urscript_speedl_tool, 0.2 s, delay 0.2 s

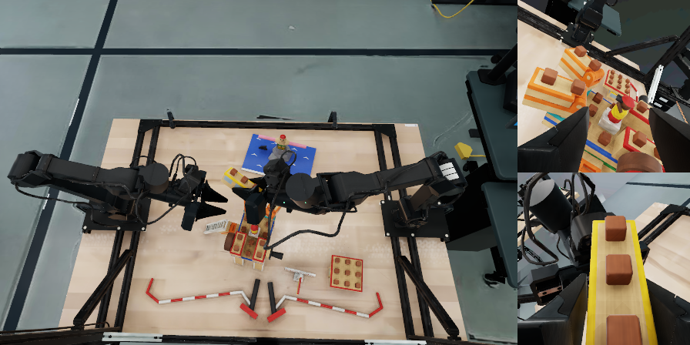R -42 695 286, -89 32 33, 45 49 75, 31. L -102 793 271, 95 27 -17, -1 -50 -86, 42. Camera 1034, 0 91 42, 100 0 0

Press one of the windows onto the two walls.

speedl(in_tool([-0.032, -0.032, -0.011, -0.01, -0.11, -0.21]), a=5) # right
rq_move(255) # right
speedl(in_tool([-0.021, 0.026, -0.014, -0.04, -0.11, 0.22]), a=5) # left
rq_move(118) # left
